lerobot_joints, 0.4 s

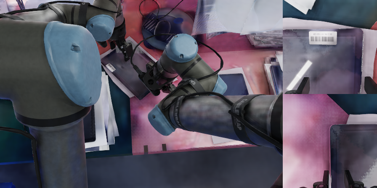R joints -47 -107 -128 -20 88 -89, 473 -52 34, 20 18 -96, 72 64 27, 27. L joints -96 -125 -92 -57 85 222, 623 84 22, -7 -5 -100, 75 66 -9, 85. Camera 19 11 826, 46 -1 -89, -2 -100 0
{"right_j1.pos": -46.7, "right_j2.pos": -107.4, "right_j3.pos": -127.8, "right_j4.pos": -20.0, "right_j5.pos": 88.3, "right_j6.pos": -88.7, "right_grip.pos": 31, "left_j1.pos": -95.8, "left_j2.pos": -125.1, "left_j3.pos": -91.5, "left_j4.pos": -56.6, "left_j5.pos": 85.0, "left_j6.pos": 222.3, "left_grip.pos": 97}

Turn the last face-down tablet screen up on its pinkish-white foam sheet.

{"right_j1.pos": -46.5, "right_j2.pos": -98.0, "right_j3.pos": -125.8, "right_j4.pos": -31.3, "right_j5.pos": 88.1, "right_j6.pos": -88.6, "right_grip.pos": 76, "left_j1.pos": -95.2, "left_j2.pos": -121.1, "left_j3.pos": -87.1, "left_j4.pos": -65.1, "left_j5.pos": 85.0, "left_j6.pos": 223.0, "left_grip.pos": 58}
